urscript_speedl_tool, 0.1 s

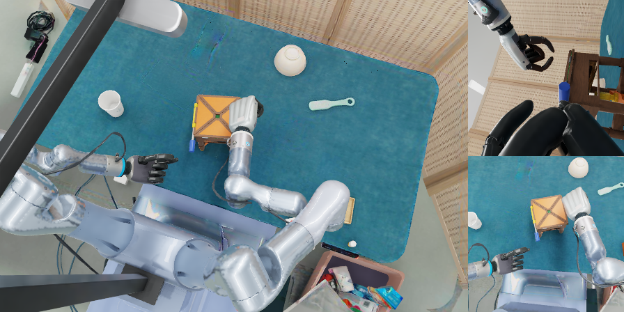R 47 1017 430, 5 98 17, -23 -15 96, 14, tips -19 92 112, -40 105 142, -39 76 93, -50 75 74, -64 75 60. L -174 1056 324, 87 -23 43, 23 97 7, 26, tips 11 94 120, 34 114 148, 30 72 85, 43 78 70, 57 75 56. Camera 1224, 0 95 30, 100 0 0

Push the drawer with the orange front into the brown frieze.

speedl(in_tool([-0.081, -0.044, 0.012, 0.08, -0.10, 0.02]), a=5) # right
rq_move(212) # right
set_thumb([0.000, 0.000, 0.000]) # right
set_index([0.000, 0.000, 0.000]) # right
set_middle([0.000, 0.000, 0.000]) # right
set_ring([0.000, 0.000, 0.000]) # right
set_little([0.000, 0.000, 0.000]) # right
speedl(in_tool([0.007, -0.033, -0.006, 0.05, 0.29, 0.16]), a=5) # left
rq_move(177) # left
set_thumb([0.000, 0.000, 0.000]) # left
set_index([0.000, 0.000, 0.000]) # left
set_middle([0.000, 0.000, 0.000]) # left
set_ring([0.000, 0.000, 0.000]) # left
set_little([0.000, 0.000, 0.000]) # left
